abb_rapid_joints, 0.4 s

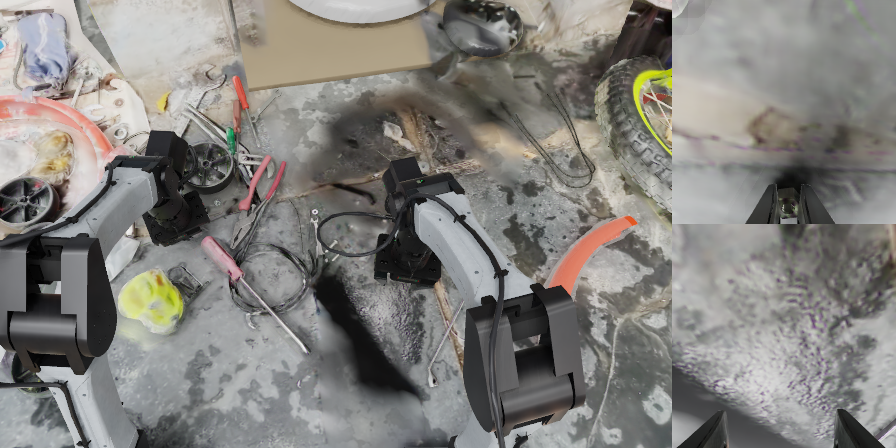R joints 14 107 77 -68 -7 22, 295 -157 66, -16 9 -98, -16 -98 -6, 49. L joints -3 123 87 -51 -1 -30, 407 227 13, 5 1 -100, 44 -90 1, 12. Camera 51 -50 859, 40 0 -91, -1 -100 0
T_ROB_R: MoveAbsJ [13.9,107.4,77.3,-67.8,-7.0,22.4], vmax, fine, tool0;
T_ROB_R: g_MoveTo 48.8;
T_ROB_L: MoveAbsJ [-3.4,122.9,86.8,-51.2,-0.9,-29.9], vmax, fine, tool0;
T_ROB_L: g_MoveTo 11.5;

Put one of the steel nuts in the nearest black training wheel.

T_ROB_R: MoveAbsJ [26.0,108.3,82.5,-64.1,-6.3,23.8], vmax, fine, tool0;
T_ROB_R: g_MoveTo 49.8;
T_ROB_L: MoveAbsJ [-3.4,120.5,91.0,-58.7,-0.5,-30.0], vmax, fine, tool0;
T_ROB_L: g_MoveTo 0.0;
